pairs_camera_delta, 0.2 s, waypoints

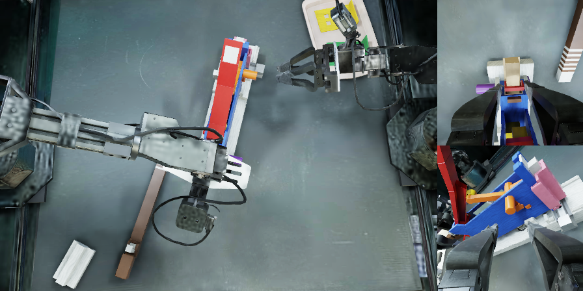R 126 -144 792, -97 3 24, 18 -56 81, 31. L -18 46 799, 0 16 99, -97 -23 4, 23. Camera 874, -1 -24 -97

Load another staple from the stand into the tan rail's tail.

R: position x=+0 y=+0 z=+0 grip=+1 | L: position x=+2 y=+0 z=-2 rotation rx=+0.8 ry=+1.7 rz=-0.5 grip=-3
